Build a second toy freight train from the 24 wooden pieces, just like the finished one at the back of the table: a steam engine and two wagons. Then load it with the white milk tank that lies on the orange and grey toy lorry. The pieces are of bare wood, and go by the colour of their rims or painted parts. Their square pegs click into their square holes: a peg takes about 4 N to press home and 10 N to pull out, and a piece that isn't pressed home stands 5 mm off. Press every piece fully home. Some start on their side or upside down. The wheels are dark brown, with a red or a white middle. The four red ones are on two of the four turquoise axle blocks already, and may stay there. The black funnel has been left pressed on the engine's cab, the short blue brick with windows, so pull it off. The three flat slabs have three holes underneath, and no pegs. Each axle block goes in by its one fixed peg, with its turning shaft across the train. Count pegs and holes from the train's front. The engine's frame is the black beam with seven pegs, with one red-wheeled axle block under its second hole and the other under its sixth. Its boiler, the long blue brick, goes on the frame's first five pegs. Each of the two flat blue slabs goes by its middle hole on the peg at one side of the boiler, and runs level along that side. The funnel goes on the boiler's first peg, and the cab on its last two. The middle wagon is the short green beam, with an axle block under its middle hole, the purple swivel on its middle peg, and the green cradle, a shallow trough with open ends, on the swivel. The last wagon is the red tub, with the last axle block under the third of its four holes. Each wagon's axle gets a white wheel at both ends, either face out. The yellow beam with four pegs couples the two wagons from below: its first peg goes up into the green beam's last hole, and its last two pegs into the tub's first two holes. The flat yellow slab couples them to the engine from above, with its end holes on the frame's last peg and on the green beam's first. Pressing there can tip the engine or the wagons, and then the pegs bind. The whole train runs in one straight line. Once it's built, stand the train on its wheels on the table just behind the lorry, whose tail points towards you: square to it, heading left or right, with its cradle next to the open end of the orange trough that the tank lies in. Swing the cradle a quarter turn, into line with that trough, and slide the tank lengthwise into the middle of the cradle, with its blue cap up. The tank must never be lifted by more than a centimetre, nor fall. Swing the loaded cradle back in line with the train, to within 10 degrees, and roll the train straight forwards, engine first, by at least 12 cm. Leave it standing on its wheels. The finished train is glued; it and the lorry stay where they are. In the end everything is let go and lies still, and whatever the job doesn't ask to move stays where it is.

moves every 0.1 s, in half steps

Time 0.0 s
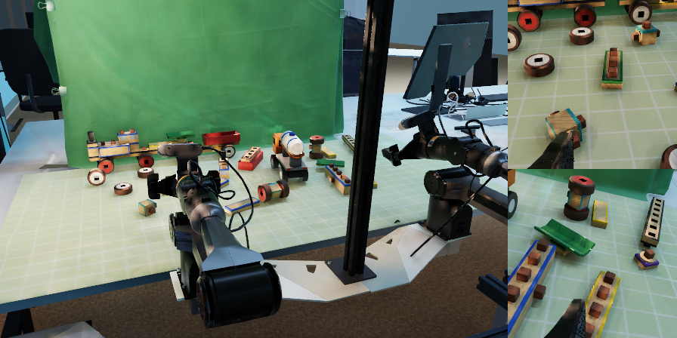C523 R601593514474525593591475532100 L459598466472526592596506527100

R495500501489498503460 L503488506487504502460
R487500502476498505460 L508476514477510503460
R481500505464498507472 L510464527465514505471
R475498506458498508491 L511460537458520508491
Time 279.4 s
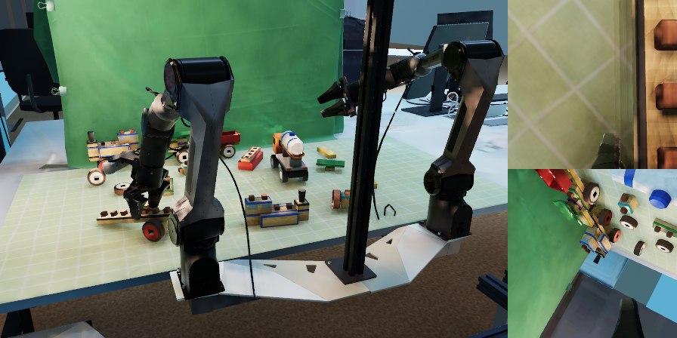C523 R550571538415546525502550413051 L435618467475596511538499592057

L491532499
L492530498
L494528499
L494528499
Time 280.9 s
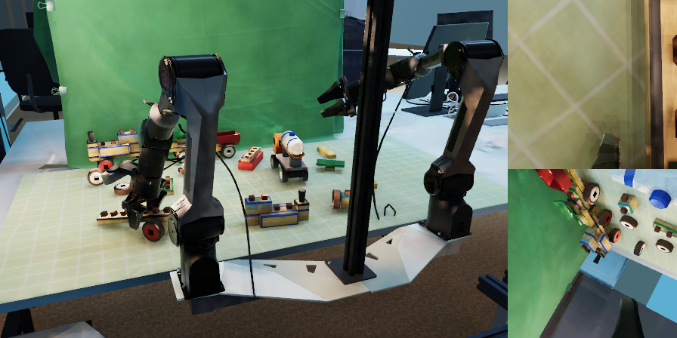C523 R550571538415546525502550413051 L434624467475596511538499593057

L498504499
hold
L500502500502498501461
L500502500502498501461
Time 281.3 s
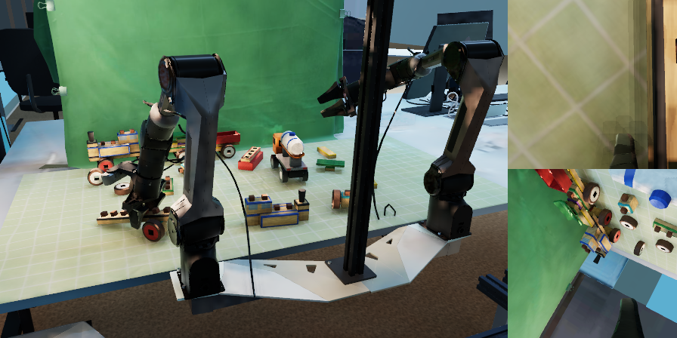C523 R550571538415546525502550413051 L433625467475596511537499593038

L501500498500498500475
L500500500500500500489
L500500500500500500489
L500500500500500500489
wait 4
L503476502
L505454503500502500490
L519438527502512501490
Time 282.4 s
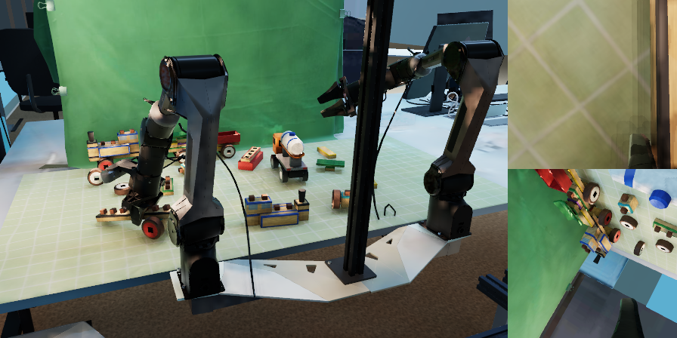C523 R550571538415546525502550413051 L433622467474596511537500593031

L533434551501522503490
L549444568502528504490
L556454570504530505490
L560462567504528505490
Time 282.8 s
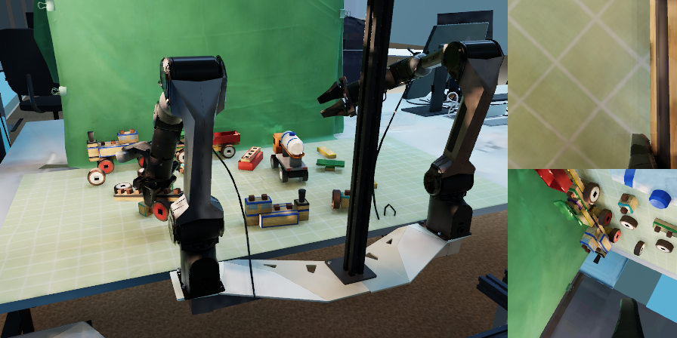C523 R550571538415546525502550413051 L441615477475595516552499586031

L542470547504520505490
L544472544504518505490
L553472545501520505490
L564468553503524506490
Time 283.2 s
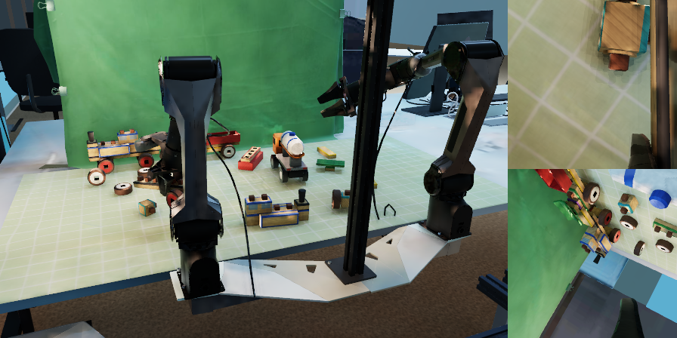C523 R550571538415546525502550413051 L449611485475594521562499579031

L548474542502518504490
L551474536504518505490
L559472537504520505490
L571468541504524505490
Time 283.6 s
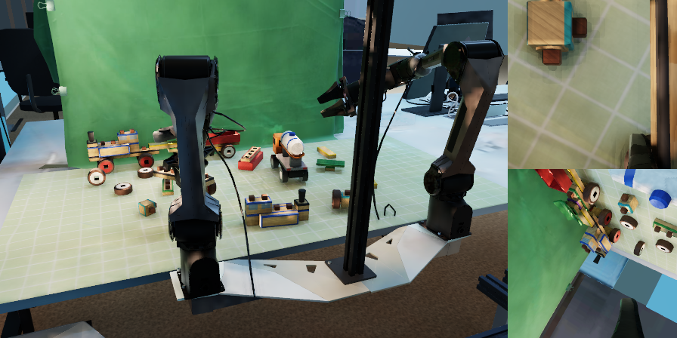C523 R550571538415546525502550413051 L457609490475594525570499572031

L554472531504518505490
L557472526505516503490
L564472526505518503490
L576468528507522504490
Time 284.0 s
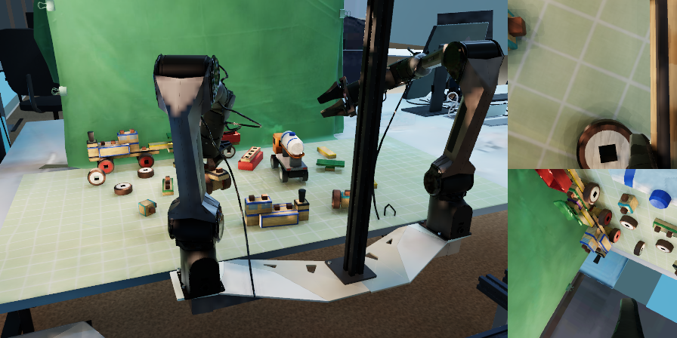C523 R550571538415546525502550413051 L469606496477592531578498562031

L559472523505516503490
L560472516505516503490
L568470514505516503490
L580466514507520504490
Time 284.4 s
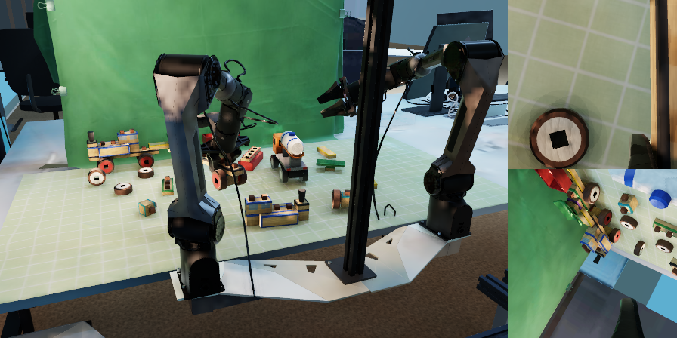C523 R550571538415546525502550413051 L480603498480591536585498553031

L560472512506514501490
L560472507506514501490
L567470504506516501490
L581466503508520502490
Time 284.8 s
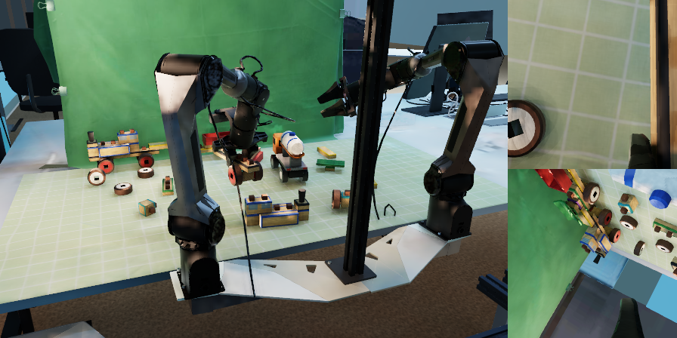C523 R550571538415546525502550413051 L491600499483590540589497545031

L561470503506514501490
L561470499506514501490
L569468494507516500490
L581466492509518501490
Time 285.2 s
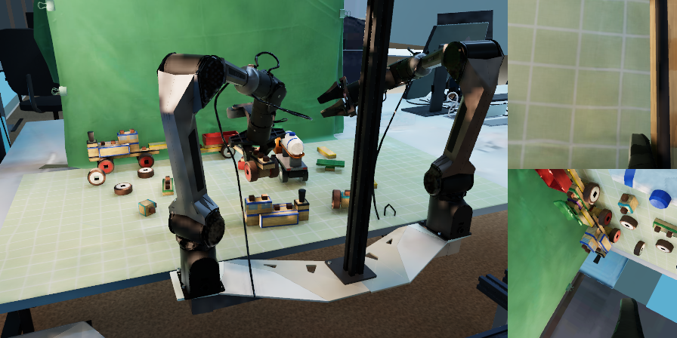C523 R550571538415546525502550413051 L503597499488589544593495535031

L561470494507514500490
L560470489507514500490
L564468482507514500490
L578464478510518499490
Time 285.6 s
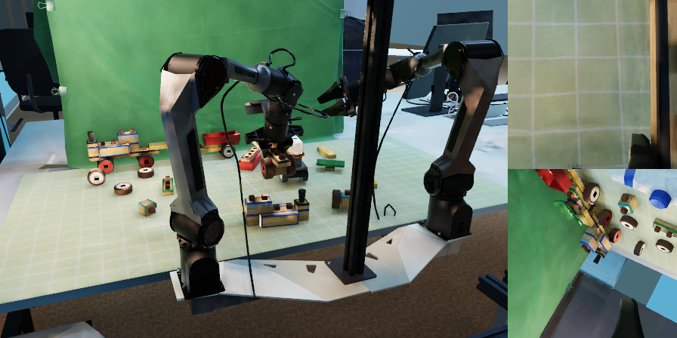C523 R550571538415546525502550413051 L514594496493587548596494526031

L557470485508512498490
L558470480508512498490
L563468474508514498490
L575464467508516498490
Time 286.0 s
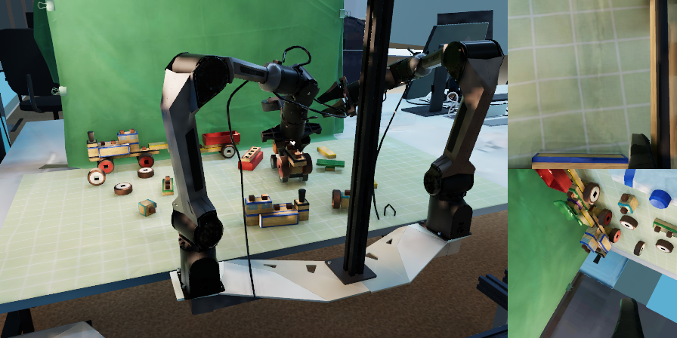C523 R550571538415546525502550413051 L525591493498586552598492517031

L555468477506512497490
L553470473506512497490
L557468466507512495490
L569464457507516495490
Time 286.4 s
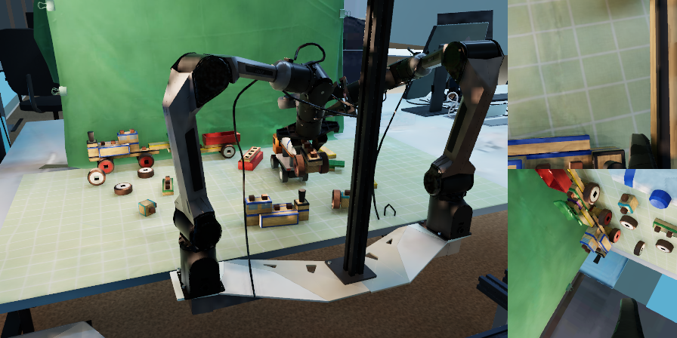C523 R550571538415546525502550413051 L535588487504584554599489509031

L551468467506512497490
L551476467506512497490
L556482463505514499490
L568486454506516497490
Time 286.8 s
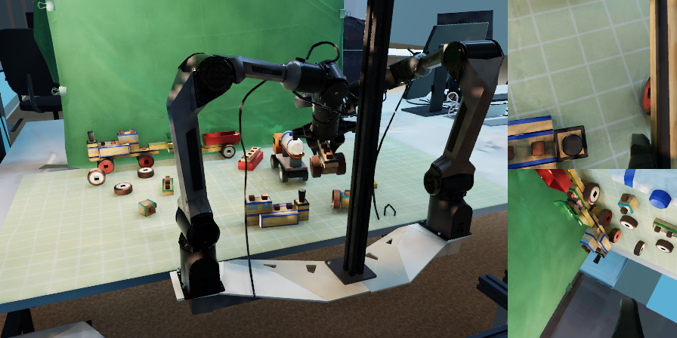C523 R550571538415546525502550413051 L544586481510583555599488500031

L550486466505512499490
L544508477503510502490
L544530484501510505490
L553546485499512506490
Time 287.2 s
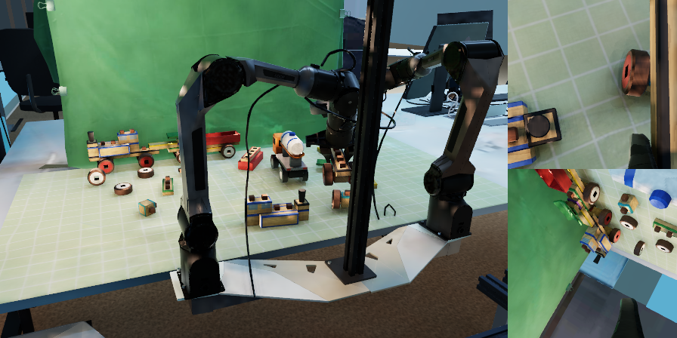C523 R550571538415546525502550413051 L551591477511583554599491494031

L544530488501510503490
L538536494499508502490
L534544501498508503490
L533556503496508507490
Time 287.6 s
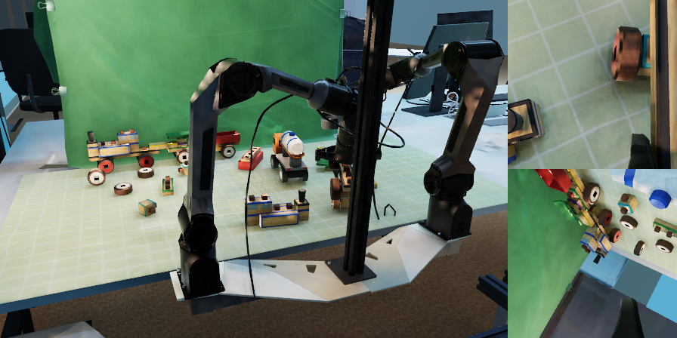C523 R550571538415546525502550413051 L556601475509585552599496490031

L526544503497506505490
L519538504498504503490
L515530502
L512530503500504500490
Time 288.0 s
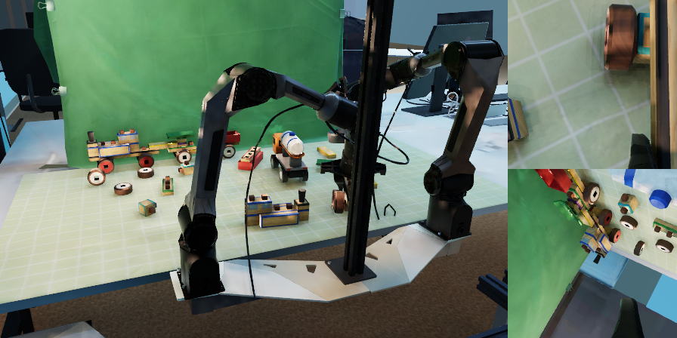C523 R550571538415546525502550413051 L559609475508587550599499487031

L508522502
L505518503
L502514504
L502512504
